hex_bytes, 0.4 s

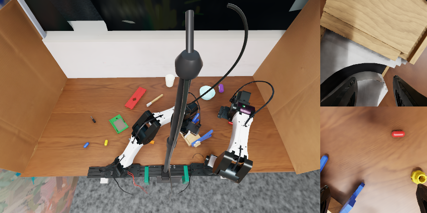R 396 775 436, 16 91 39, 92 0 -40, 84. L 169 934 417, 22 97 -13, -53 1 -85, 34. Camera 995, 1 84 55, 100 -1 0

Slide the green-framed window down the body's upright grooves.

8008008008008008001284956EC66F89C77129FB0C
